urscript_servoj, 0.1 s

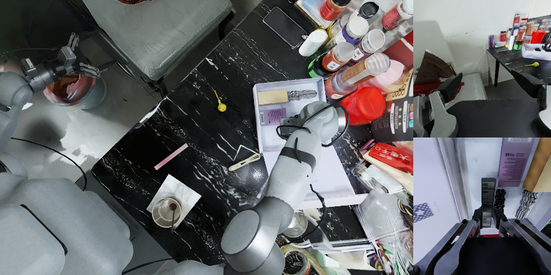R joints -127 -74 55 56 30 29 -52, 670 -249 52, 18 -6 -98, 63 77 7, 23. L joints 99 -64 -72 -133 -38 31 26, 417 349 150, 94 -22 -28, -23 -97 -1, 100. Camera 355 -130 1197, 7 7 -100, 70 -71 0
servoj([-2.2193, -1.2927, 0.9673, 0.9694, 0.5313, 0.5103, -0.9133]) # right
rq_move(197) # right
servoj([1.7331, -1.1231, -1.2575, -2.3222, -0.6603, 0.5422, 0.4535]) # left
rq_move(0) # left

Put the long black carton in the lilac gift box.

servoj([-2.2654, -1.2935, 0.9665, 0.9333, 0.5189, 0.5116, -0.8864]) # right
rq_move(255) # right
